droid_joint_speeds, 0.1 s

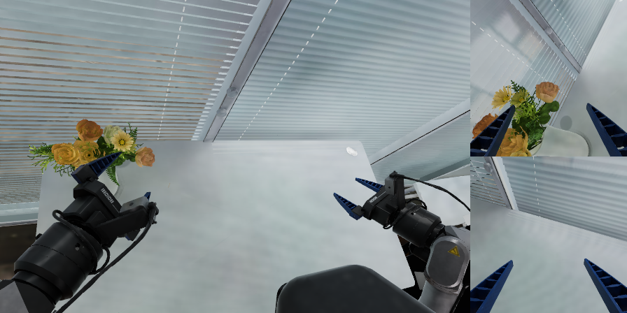R joints 16 -51 -58 -123 89 -80 67, 337 -418 219, 75 29 -60, 37 -93 2, 101. L joints 0 53 31 -149 -104 -59 -57, 378 184 301, 78 -56 -30, -60 -51 -62, 101. Camera 163 200 856, 39 -37 -84, -18 -93 32

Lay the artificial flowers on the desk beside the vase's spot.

[0.00, 0.00, 0.00, 0.00, 0.00, 0.00, 0.00, 0.00, -0.08, -0.07, -0.24, 0.03, -0.26, 0.08, 0.00, 0.13]
